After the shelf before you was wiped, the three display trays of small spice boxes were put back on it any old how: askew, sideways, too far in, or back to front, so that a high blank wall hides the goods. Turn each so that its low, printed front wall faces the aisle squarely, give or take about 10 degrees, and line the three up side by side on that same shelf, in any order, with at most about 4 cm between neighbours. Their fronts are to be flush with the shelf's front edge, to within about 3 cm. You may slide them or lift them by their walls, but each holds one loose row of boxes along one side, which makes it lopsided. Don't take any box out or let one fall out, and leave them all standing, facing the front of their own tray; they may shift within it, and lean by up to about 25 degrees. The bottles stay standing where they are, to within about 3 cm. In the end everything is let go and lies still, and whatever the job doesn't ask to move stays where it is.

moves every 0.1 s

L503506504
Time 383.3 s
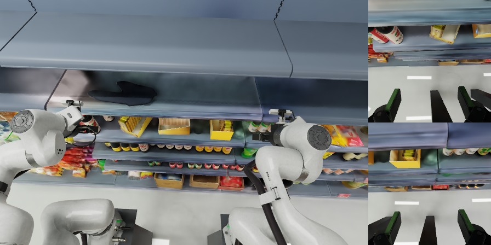C556 R593690356500588548600502497085e572647207 L389691364503589546600498497086e402644217

L506513507
L513526516500501500500
L519535524
L528550532502502500495
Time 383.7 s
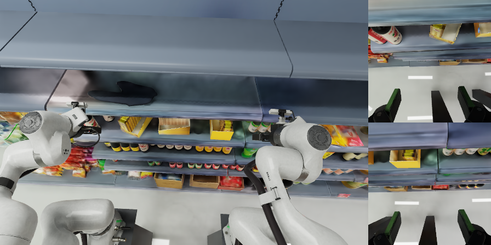C556 R593690356500588548600502497085e572647207 L390698367503589546600499496086e401641220

L535560538502502499495
L541569540501502498490
L543574541501502498495
L543578538501502498490
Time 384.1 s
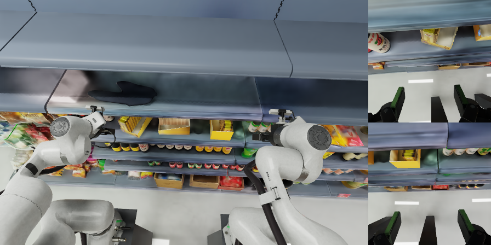C556 R593690356500588548600502497085e572647207 L400717378504588548600500492075e399630236

L543581535502502498494
L542584530503502498488
L542586526503502498493
L541584524503502498488
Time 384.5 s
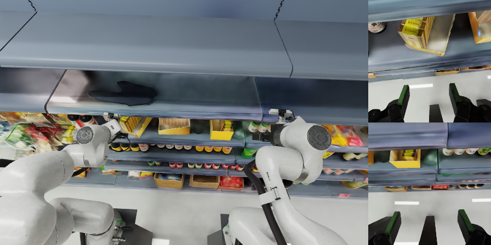C556 R593690356500588548600502497085e572647207 L411740386506586551599500488062e399620266

L540581524504502499494
L536571529504501499489
L532561535504501499494
L528547539504501499494
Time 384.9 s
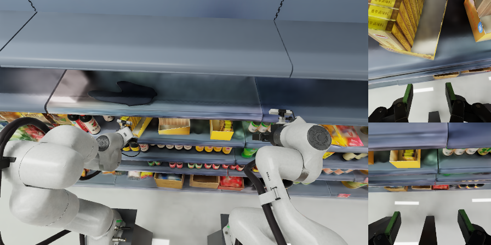C556 R593690356500588548600502497085e572647207 L420760391508584553599501484051e405622299

L526537540504501499500
L521525535503500498500
L518516530503500498500
L513507521503499498500
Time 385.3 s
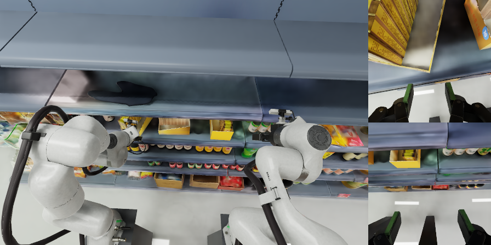C556 R593690356500588548600502497085e572647207 L423768399508584554599501483050e409628314

L510501514503499498500
L509499508502499498500
L508497506
L508497505
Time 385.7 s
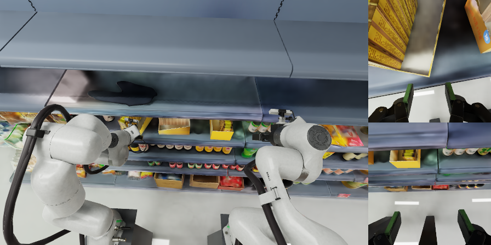C556 R593690356500588548600502497085e572647207 L424769401509583555599501483050e410629316

L507497504
L506498503
L504499502
L502500501
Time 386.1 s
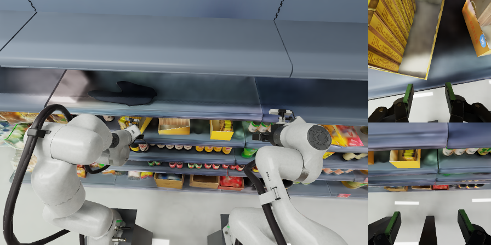C556 R593690356500588548600502497085e572647207 L426768402509583556599500483050e410630317

hold
hold
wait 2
L502500508
L505500516501501500500
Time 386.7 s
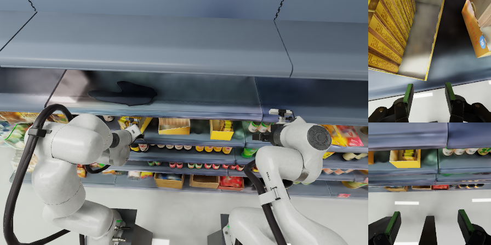C556 R593690356500588548600502497085e572647207 L426768403510582556599500484050e411630317

L509506529
L513512538500502500500
L513521538500503500500
L512528536499503501500
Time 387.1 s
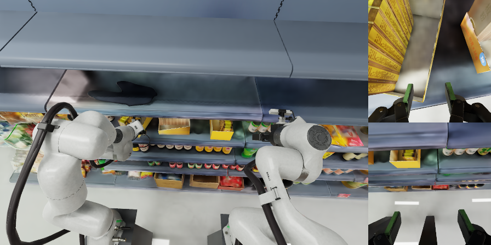C556 R593690356500588548600502497085e572647207 L429770413511581558598500483050e412634323

L508529527499503501500
L504526521
L503517513499503500462
L502509509500503500462
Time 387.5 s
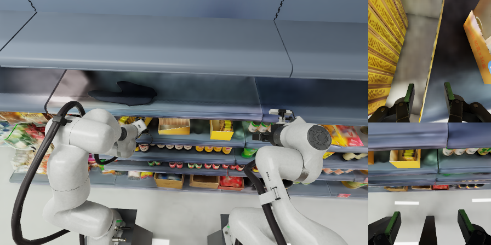C556 R593690356500588548600502497085e572647207 L431777418511581557598500481042e414640330

L509503506500504500460
L516500504501505500470
L521497503501506500472
L524497501501508500482
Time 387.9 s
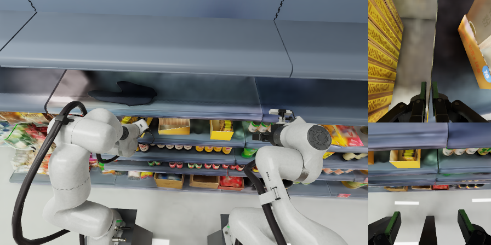C556 R593690356500588548600502497085e572647207 L435777420513581558598499479006e414641331

L518498499501507500492
L509499500500505501500
L504499500500504501500
L503499501500503501500
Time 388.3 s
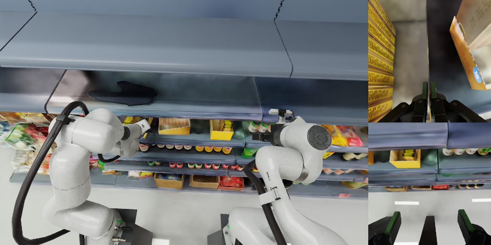C556 R593690356500588548600502497085e572647207 L438777420515580558597499477003e415641331

L503499501500503501497
L503499501500503501497
L502499501500503501497
hold
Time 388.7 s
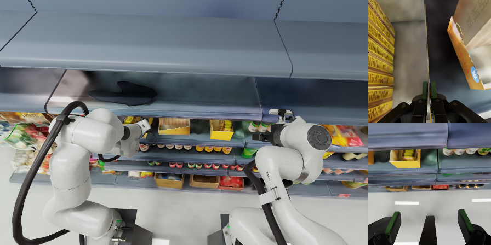C556 R593690356500588548600502497085e572647207 L439777420516580557597499475003e415641331

hold
L498499501
L498499501
L498499501
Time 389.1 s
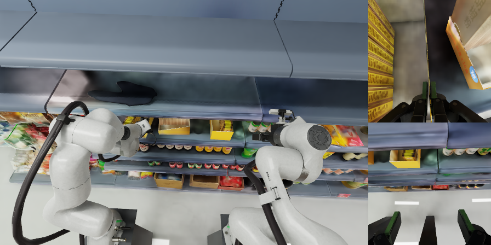C556 R593690356500588548600502497085e572647207 L439777420516580557597499474003e415641331

L498499501
L498499501
L498499500
L498499500
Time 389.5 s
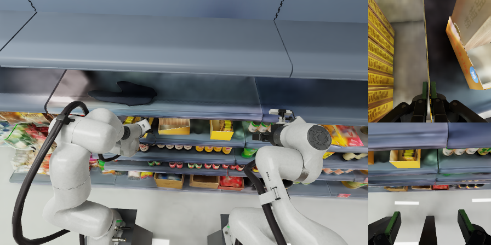C556 R593690356500588548600502497085e572647207 L439777420516580557596500474003e415641331

L498499500
L498499500
L498499499
L498499499
L498499499
L498499499
L498499499
L498499499
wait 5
L501493498
L501487498500498500497
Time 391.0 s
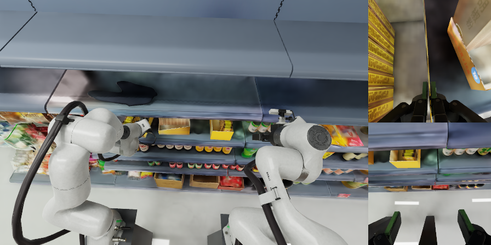C556 R593690356500588548600502497085e572647207 L439776420516581557597500474003e415641331

L501484497500495500497
L501482494501492500497
L501485491501488500497
L503486489503485500497
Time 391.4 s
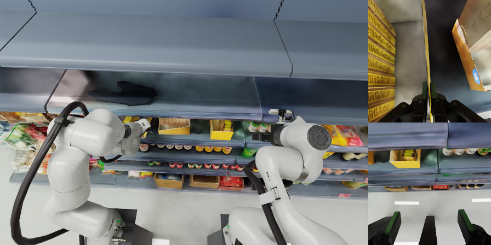C556 R593690356500588548600502497085e572647207 L438774419511582557598499483003e417639328

L504487490503486500497
L504488492504488500497
L502493496504493501497
L499499500504496501497
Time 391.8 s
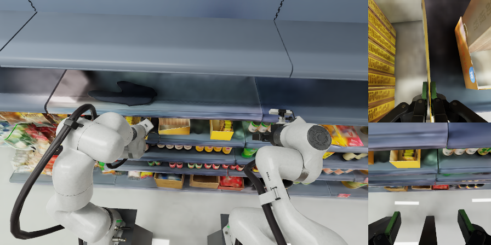C556 R593690356500588548600502497085e572647207 L439774416505582557600498493003e424638325

L498503502504497501497
L497507503504498501497
L497507503504498501497
L498507503504498501497
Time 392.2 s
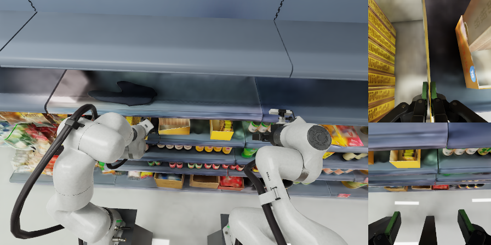C556 R593690356500588548600502497085e572647207 L439775415505582557600499494003e425639325

L498505504504498501497
L499504504504498500497
L499503504504498500497
L499503504504498500497
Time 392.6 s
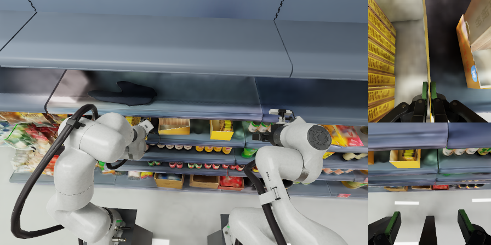C556 R593690356500588548600502497085e572647207 L439775416504581558600499494003e425639325

L499503504503498500497
L500503503
L501502502
L500502502
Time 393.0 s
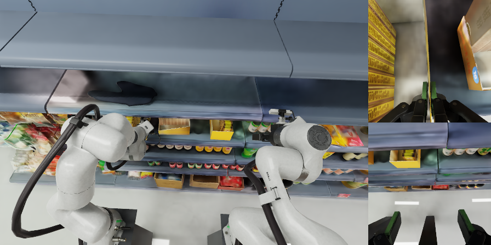C556 R593690356500588548600502497085e572647207 L439776416504580560600500495003e426641326

L500501502
hold
hold
hold
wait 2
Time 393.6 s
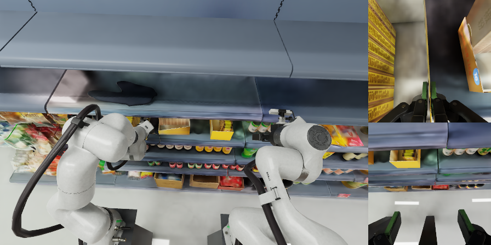C556 R593690356500588548600502497085e572647207 L439776416503580560600499496003e426641327

L500500499500500500523
L501500499500501500523
L501493495500501500521
L502486490500501500511
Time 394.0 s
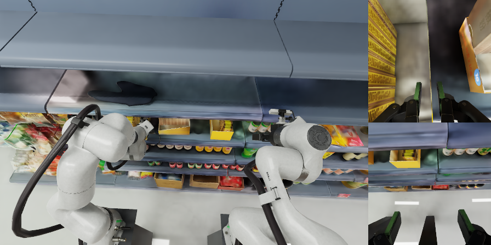C556 R593690356500588548600502497085e572647207 L438776417503580560600499496025e426641326

L505479484500504501500
L507471477500507502500
L513472472499512504509
L516475470499516505509
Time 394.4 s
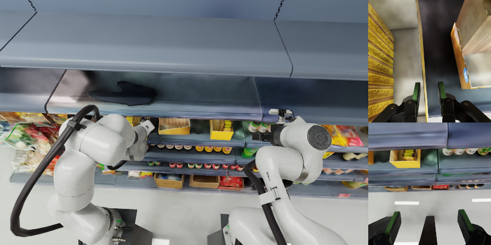C556 R593690356500588548600502497085e572647207 L442770415505578562600501491031e426638323

L526483471499522507519
L534490472499527509511
L543497475499531509523
L547501478500532510514
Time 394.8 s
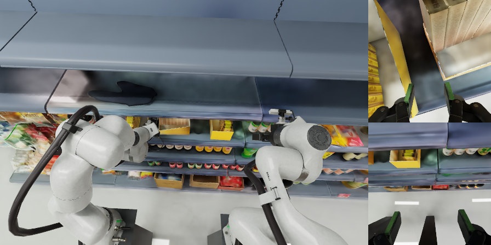C556 R593690356500588548600502497085e572647207 L452768411514578561595508468052e426636320

L544503483500530509527
L541504488501528509518
L535505492501524508522
L531506495501521507517
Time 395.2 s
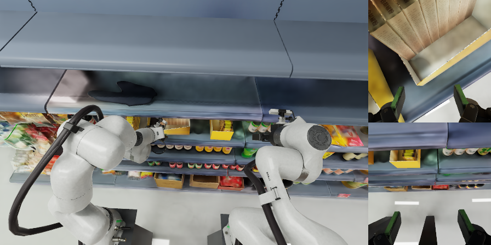C556 R593690356500588548600502497085e572647207 L464768408523578558583515447079e427636320

L523507496500517506510
L518506497500514505500
L511505497499510504500
L506503497499508503500
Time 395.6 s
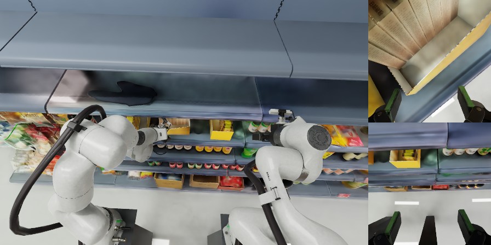C556 R593690356500588548600502497085e572647207 L469769409526579556577518439085e428637321

L503503497499506502500
L502502497499505502500
L501502496499505502500
L502502496499505502500
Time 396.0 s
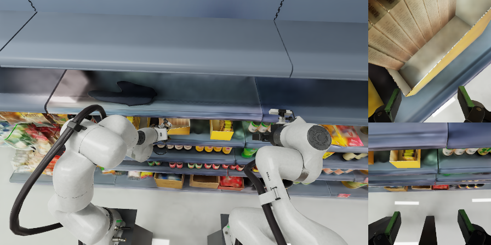C556 R593690356500588548600502497085e572647207 L469770408527579556576519437085e428637321

L501501497499504502500
hold
hold
hold
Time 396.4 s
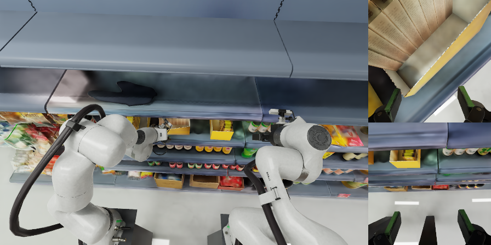C556 R593690356500588548600502497085e572647207 L470770408527580554574519435085e427637322

L500498499
L500498499
L499498499
L499498499
L499498499
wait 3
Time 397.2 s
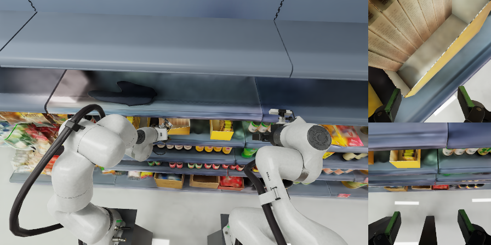C556 R593690356500588548600502497085e572647207 L470770408527580554574519435085e427637322

hold
L499501498
L499501498
L499501498
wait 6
L505502507
L510505513
L517512520500501499500
L523520527501502500500
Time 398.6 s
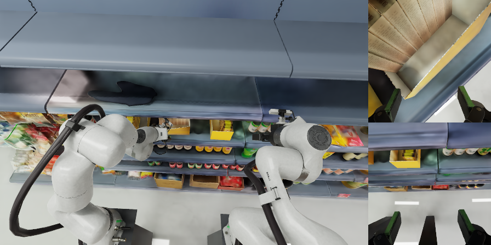C556 R593690356500588548600502497085e572647207 L471770409527580554573519435085e427638322

L522525526
L519529523
L515525516500501500466
L513520512500501499466
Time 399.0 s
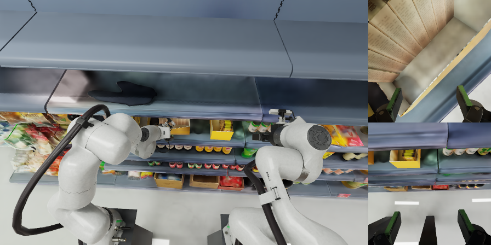C556 R593690356500588548600502497085e572647207 L474775414527580554573519434077e429642326

L513514508501500498464
L514510506501498497474
L519508503501495495477
L524509499500492494487
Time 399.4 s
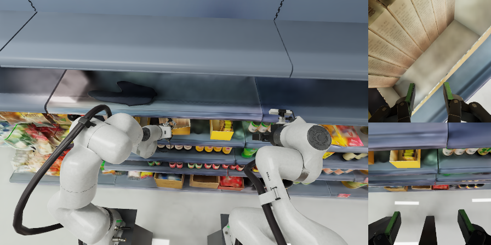C556 R593690356500588548600502497085e572647207 L475775415528579554574519435042e430643327

L529510496499491493488
L532511495499490492492
L533511498499489492486
L531513500499488491492
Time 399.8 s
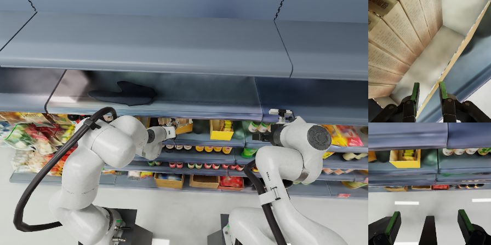C556 R593690356500588548600502497085e572647207 L482773413528578556580514441027e435644325

L532513503499488491487
L530513506499488492493
L531512509499488492488
L529512512499488492493
